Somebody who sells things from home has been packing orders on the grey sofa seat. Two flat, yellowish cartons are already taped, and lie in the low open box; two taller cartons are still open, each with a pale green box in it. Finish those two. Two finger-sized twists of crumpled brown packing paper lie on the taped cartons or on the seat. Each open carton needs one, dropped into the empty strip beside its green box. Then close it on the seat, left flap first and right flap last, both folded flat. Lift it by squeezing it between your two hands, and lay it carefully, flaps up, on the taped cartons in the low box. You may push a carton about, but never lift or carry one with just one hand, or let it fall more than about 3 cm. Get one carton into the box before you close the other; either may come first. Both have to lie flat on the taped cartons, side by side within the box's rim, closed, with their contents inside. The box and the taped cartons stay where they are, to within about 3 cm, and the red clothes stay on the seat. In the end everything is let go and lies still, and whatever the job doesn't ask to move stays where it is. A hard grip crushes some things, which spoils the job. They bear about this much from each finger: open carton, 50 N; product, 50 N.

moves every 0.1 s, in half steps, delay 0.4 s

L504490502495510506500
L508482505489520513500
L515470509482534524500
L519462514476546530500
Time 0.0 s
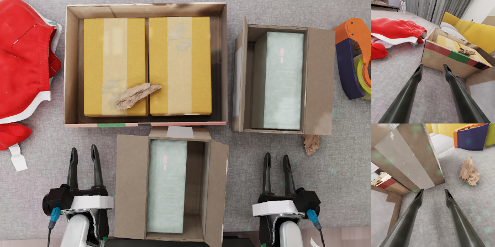C588 R553706240499531595591541488038e550668164 L458701242492524597593466516038e456667165

L518462521473548532500
L516464529473546532500
L517470537473544532500
L518474543470544531500
L520478547468544531500
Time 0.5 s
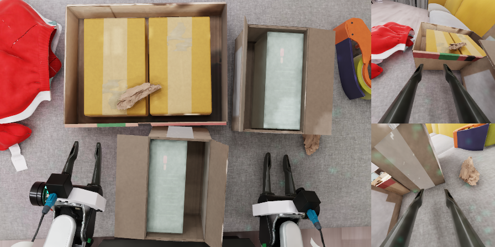C588 R553706240499531595591541488038e550668164 L462695245514540590598484492038e447665166

L522484550466542531500
L528488548466542531500
L534488545468542531500
L545490536469542533500
L555490530471540535500
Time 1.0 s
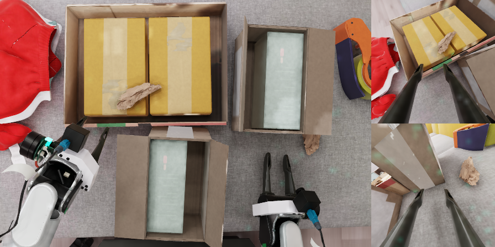C588 R553706240499531595591541488038e550668164 L467690255531572563588503453038e438662185

L562490521473538534500
L563488515473538534500
L537506515486522519500e546456546
L512524519e520472522
L495520512
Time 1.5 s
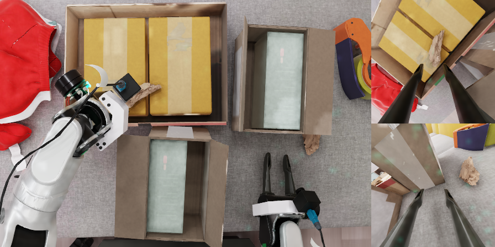C588 R553706240499531595591541488038e550668164 L478688263521594525562507422038e446654209

L500504502
hold
hold
hold
hold
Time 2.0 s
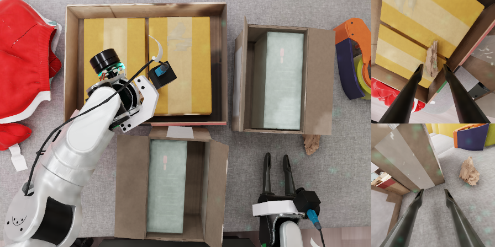C588 R553706240499531595591541488038e550668164 L484691266512598514551506414038e457647219

L496512504
L493524509
L495534508
L498540504
L502530500500500500485
L502516500500500500485
L502506500500500500480
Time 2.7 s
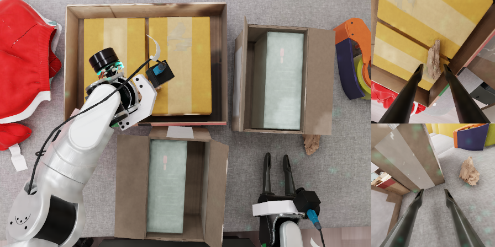C588 R553706240499531595591541488038e550668164 L483695268512598514551506414038e458646219

L502502500500500500487
L500500500500500500493
L500500500500500500494
L502500502500500500494
L500500502500500500504
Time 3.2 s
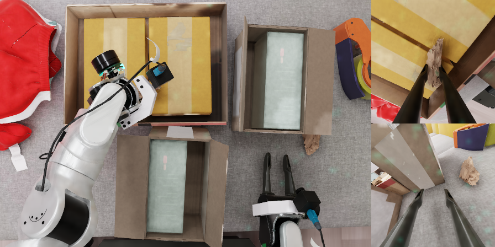C588 R553706240499531595591541488038e550668164 L483700268512598514551506414018e462645220

hold
hold
hold
hold
L500486500
L500472500
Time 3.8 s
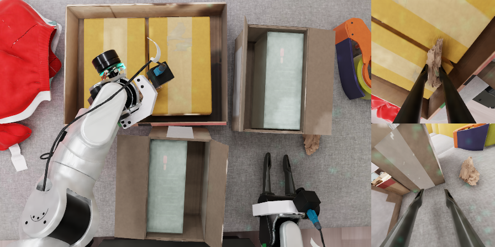C588 R553706240499531595591541488038e550668164 L483700268512598514551506414018e462645220

L511450493499490492500
L523430486497482486500
L542426474496468476500
L559426467495454466500
L561438459495454464500e479510488
L558448453497456466500e479508490
L552468444500456470500
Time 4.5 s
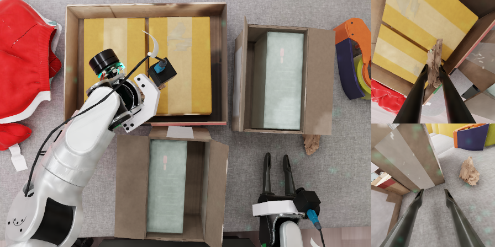C588 R553706240499531595591541488038e550668164 L487688266518597514559501420018e456647218

L551482436502458470500
L552500423503456466500
L555514411505454463500
L539526418502468474500
L526530432496478480500
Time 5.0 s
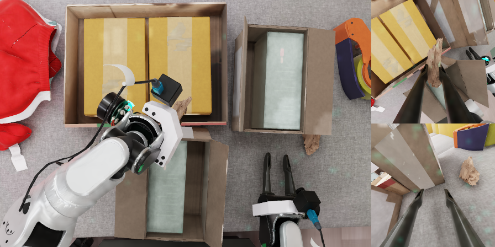C588 R553706240499531595591541488038e550668164 L502674253538589526585477452018e453653212

L511522463497490490500
L502516482
L500508496e514506477
Le515504483
hold
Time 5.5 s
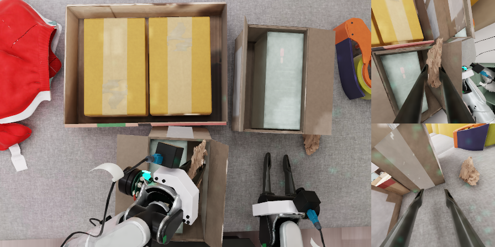C588 R553706240499531595591541488038e550668164 L512678235548578542588458477017e460667191

hold
hold
R490486495504488504490 L500502500500500500521
R477470490511476509490 L500500500500500500521
R462452481517460515477 L500500500500500500512
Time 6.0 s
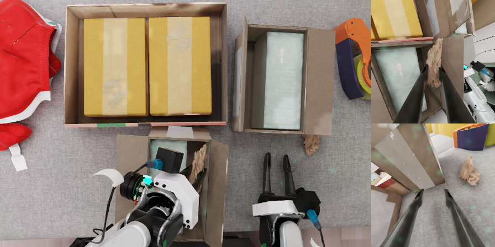C588 R553706240499531595591541488038e551667164 L512679234548577542588457477017e462668187

R452438474524448518482 L500498500e515502487
R450434472524446518479 Le519502484
R450432472524446518487 L500498498
R449432470524444518500 L474480496523500488489
R449432470524444518500e560480519 L449462494548502476489
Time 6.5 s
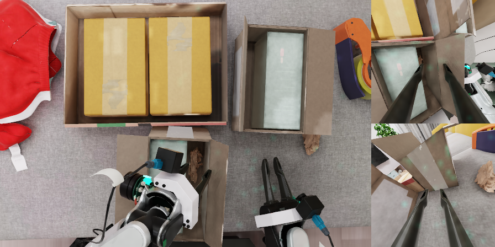C588 R546698237474519595586549514017e555666161 L512679234548577541588458477036e461668186

R456440476521452516500e556482527 L421474493554500473482
R462448479519458512500 L401488494554500475487
R477468490513476509500 L389510493549502482486
R494490497504492502500e526488520 L385524493543502484492
Re521488516 L387542495539504487491
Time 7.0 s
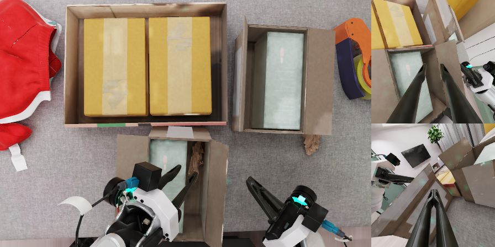C588 R533680229430491571557553563000e566662161 L506674234558558557581453466024e455668177

L391552495537506489495
L421554493533508487500
L451554492529510486500
Re520488518 L499550488527514482500
Re524486522 L535546485524516480500e525524560
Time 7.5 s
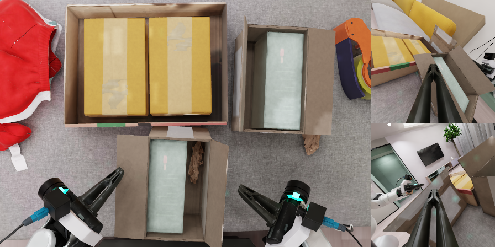C588 R529674227421483559544550574000e574658166 L477677234567515573571457444000e437660163

L549532486515516483500
L551520490509514489500
L533512491503508494500
Re513490515 L515506493
Re511492513 L507504493
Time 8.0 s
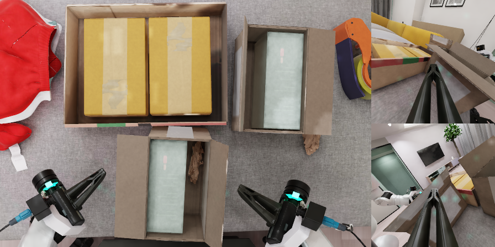C588 R529674227421482558544550575000e576657168 L472689232573485567559465427000e439664173

L507504491
L507504491
L507504493
L506502496
L504502498
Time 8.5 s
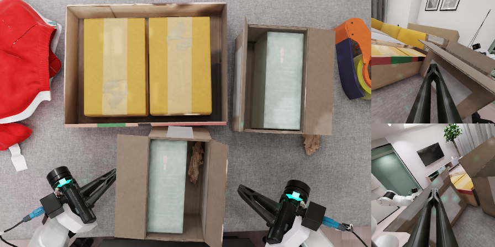C588 R529674227421483559544550574000e577656169 L476691232575480563556467424000e442665177

hold
hold
hold
hold
L516494497
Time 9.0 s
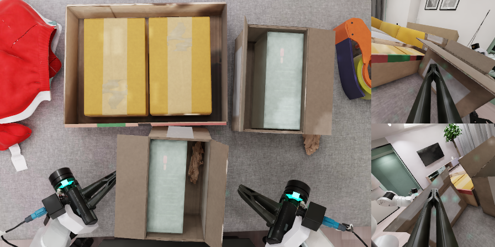C588 R529674227421482559544550574000e578656170 L477691231575480563555466424000e443666176

L530488496
L526470494498498502500
Re511492515 L515454493495498506500e463480469
Re511490517 L513448489487498515500e447468464
L519446484480498524500
L533458487478496526500
L549470490476496526500
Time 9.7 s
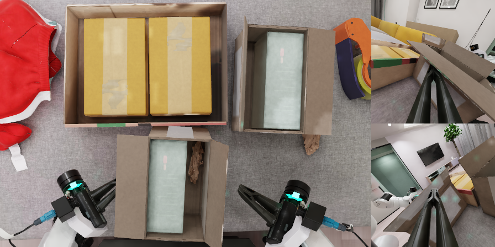C588 R529674227421482559544551574000e578656170 L482687230575482564556465425000e442665172

L556494493476496524500
Re512490519 L556512497478496522500
R482514503e496506522 L543522504485498515500
R464528505 L531528509493500509500
R450512502489502487500 L517524509495498506500
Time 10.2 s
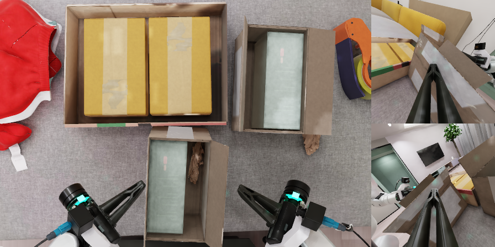C588 R529674227421482559544550574000e579655172 L491677228573513567566466434000e436660165

R444490501478506472500 L508512505
R446496498467508461500 L502504502
R448510498460508451500 L498500498
R458518501469504462500 L480488496494500495500
R466522505480504476500 L462476497489498485500
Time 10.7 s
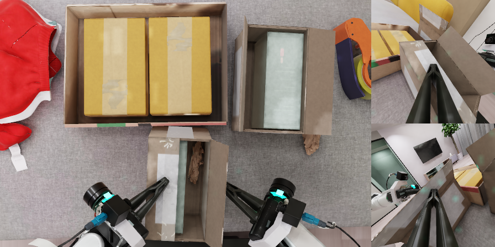C588 R521677228421492561549551571000e577657174 L499682229570528566572467439000e442664166

R476524506489502483500 L452482496473492464500
R482520505493500491500 L446494496459486447500
R492516503496502494500 L450512476459486447500
R496506498 L456528453462486451500
R512490495502500498500 L473538464460486453514
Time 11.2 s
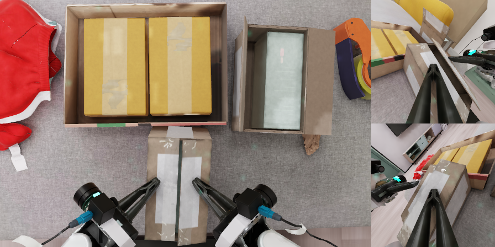C588 R510681229429535561570547553000e575659176 L494680229571526565568454443000e439662165

R527478492 L489544485460488453512
R551484490522496480500 L502544500462488451525
R569496486541494464500 L507542507464488451517
R555522457539494465500 L513532507468490456517
R537542433534494469500 L516522505471490460510
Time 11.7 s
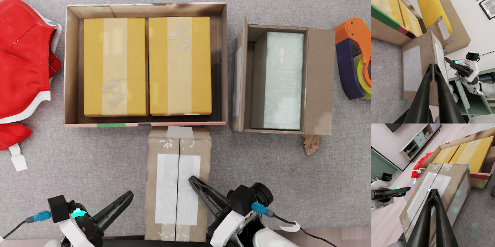C588 R510681230431538561572546552000e574659177 L484685222573515566540412476007e436658158

R519558458537492467500 L512510501484494477506
R505566494543492462500 L506504500496498494500
R492544505536494471500
R486522501526494478500
R490508499515496489500
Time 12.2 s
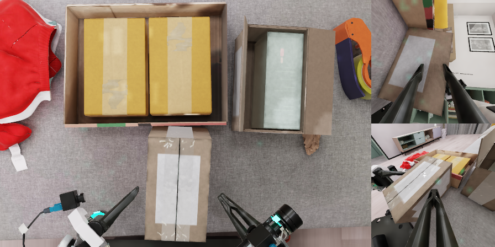C588 R523685222438534571576504565000e582652172 L486693223571506570502400507036e442662161

R496502498
hold
hold
hold
hold
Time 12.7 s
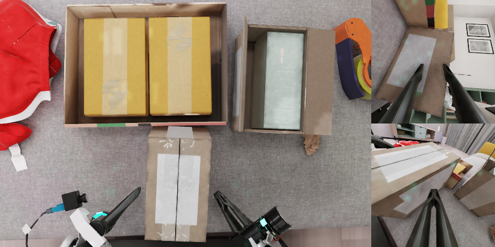C588 R522693223442530576571473565000e578656172 L486693223571506571501400508036e442663161

hold
hold
hold
R494500499 L506498500
R488500499 L514496499
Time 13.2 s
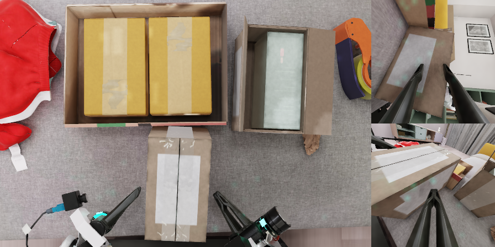C588 R521693222442529576571472565000e578656172 L486693223570506571501400508036e442663161

R480500498 L522496496
R475500494 L523498492
R481500494 L515500493
R487500493 L511500493
R487486491496496504500 L511488489498504500500
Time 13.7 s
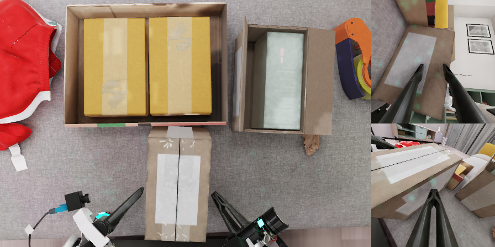C588 R520693222442529576571472565000e577657172 L488693223570506571501400508036e443663161

R489474489494496504500 L511476487496504498500
R489466489494496504500 L511468487496506498500
R489464489494496504500 L511466487496506498500
R489474491498496504500e503496486 L511476489500506498500
R488488495500496504500e495502486 L511490491500506498500
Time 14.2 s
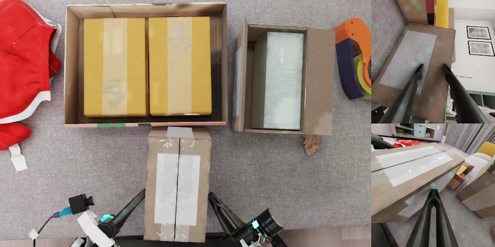C588 R519692222443531577571472564000e576658172 L489692223568508573501400510037e444663159

R488494495 L511496493500506498500
R488492495500496504500 L511494493502506498500
R490492495502496504500 L511494493502506498500
R490492495502496506500 L511494493502506498500
R490492495500496506500 L511496491502506498500
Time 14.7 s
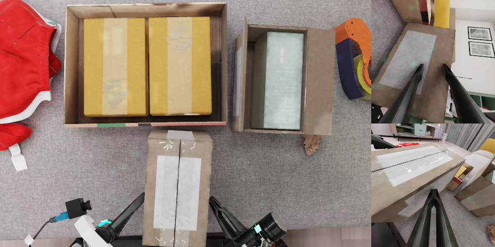C588 R518688221444533575571474565000e578656170 L489688222568510573501401513037e442661157

R488492495 L511496491502506498500
R490494495 L511496493502506498500
R490494495 L511496493500506498500
R490494497 L511496493500506498500
R490494497 L511496493502506498500
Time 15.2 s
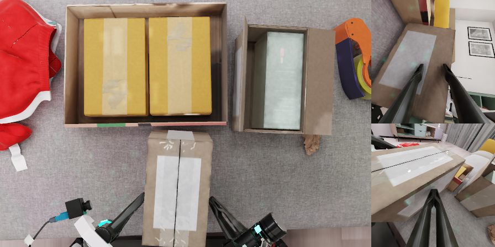C588 R518688221443533576571474565000e578656170 L489688222568510573501401512037e442661157

R490494495 L511494493502506498500
R490494495 L511494493502506498500
R488476497498494502500 L515478491498504498500
R486458499496494502500 L517462491496504498500
R486432505492490505500 L516436497494502495500
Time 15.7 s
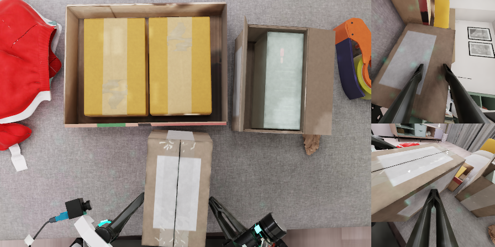C588 R518688221443533575571474565000e578655170 L489688222568510573501401513037e442661157

R487416509488488503500 L516420501489502493500
R482408520490488503500 L511412509489502493500
R478406526490488503500 L507412517490500495500
R458436550494488504500 L487440539494502495500
R439466567498490504500 L469470561495504492500
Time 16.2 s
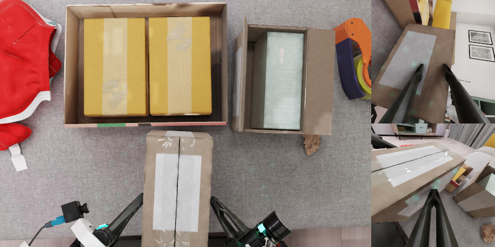C588 R518679222443539572570478568000e581653173 L489679223566514574500402518037e441659155

R428480578500494504500 L458484576500504494500
R423484583502494506500 L454486580502506496500
R421486583500494506500 L453488582502506498500
R422488581500494504500 L453490582502508498500
R424490579502492504500 L455492582502508498500
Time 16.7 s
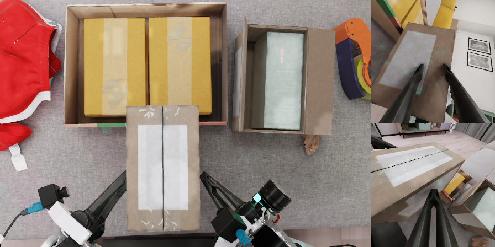C588 R513666234440546566567483573000e579654185 L484666233563520575498404527037e439661160

R424490577502492504500 L455494582502506498500
R428494574502494504500e416478549 L458498580502506498500
R432498572502494504500 L462502575502506498500
R443506557502494504500 L473510560504506498500
R451514542502494504500 L482518548504506498500e519488555
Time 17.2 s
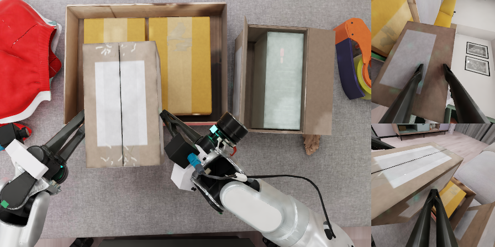C588 R498665258440546566567484572000e559657204 L468666256563520575497404528037e434661179

R464528523500494502500 L494532529502506498500
R473534510502494502500 L503538516502506498500
R480530500502494502500 L510534505500506500500
R483520493 L512524501500506500500
R483510491500494502500 L514514499502506498500
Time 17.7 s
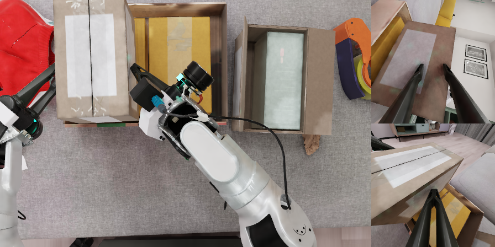C588 R485670278439545566567484573000e539649214 L455670275563519576497404527037e435657197

R483502491500494502500 L514506497502506498500
R485496493500494504500 L508500497502506498500
R489492493500494504500 L502496498502506500500
R493490493 L496494498
R500492494 L488496497
